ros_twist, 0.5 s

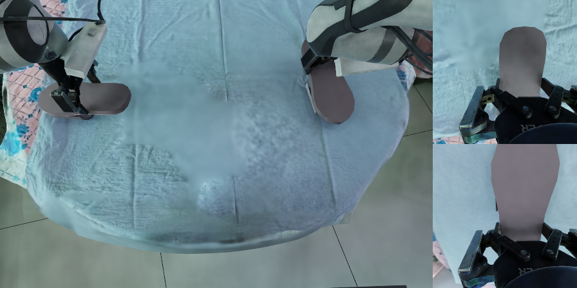R 611 -310 57, 17 5 -98, -19 98 1, 88. L 520 294 62, -5 -18 -98, -98 18 2, 88. Camera 72 1 706, 44 -2 -90, -2 -100 2

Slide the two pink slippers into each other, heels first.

right_twist: {linear: {x: -0.001, y: 0.000, z: 0.000}, angular: {x: 0.00, y: 0.00, z: 0.00}}
right_gripper: {position: 0.088}
left_twist: {linear: {x: 0.000, y: 0.000, z: 0.000}, angular: {x: 0.00, y: 0.00, z: 0.00}}
left_gripper: {position: 0.088}
